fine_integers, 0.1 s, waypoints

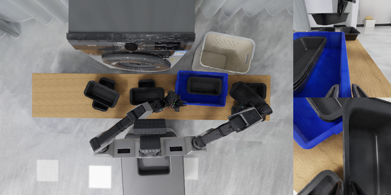R 203 -639 469, 29 -18 -94, 69 -64 33, 8. L 227 -269 388, -9 -86 -50, -99 11 -1, 13. Camera 298 -15 1600, -1 2 -100, -4 -100 -2
20278,-63861,46860,26033,11477,2841,761,22670,-26931,38793,14750,-16552,8678,1275

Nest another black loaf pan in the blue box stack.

21725,-59779,47116,25389,12923,3093,0,22539,-26891,38604,14925,-16490,8637,0
